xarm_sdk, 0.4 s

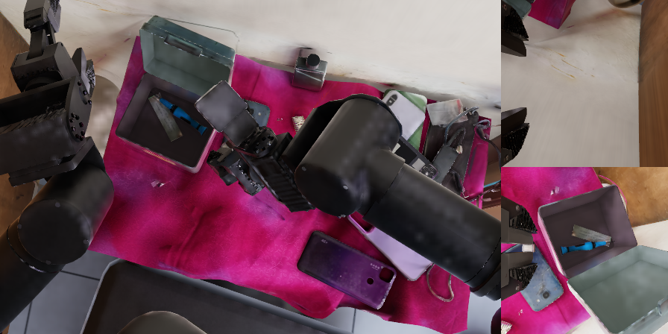R 357 100 103, 17 41 -89, 88 -47 -4, 9. L 417 339 262, 68 31 -67, 51 45 73, 62. Camera 200 9 1060, 14 5 -99, 32 -95 0
right.set_servo_cartesian([357.4, 99.9, 103.0, -177.1, -26.5, 60.9])
right.set_gripper_position(97)
left.set_servo_cartesian([417.4, 338.9, 261.6, 132.3, 8.6, 122.0])
left.set_gripper_position(637)

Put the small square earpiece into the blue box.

right.set_servo_cartesian([368.2, 142.4, 102.0, -178.6, -36.6, 67.8])
right.set_gripper_position(0)
left.set_servo_cartesian([417.6, 338.6, 261.7, 132.3, 8.6, 121.9])
left.set_gripper_position(638)
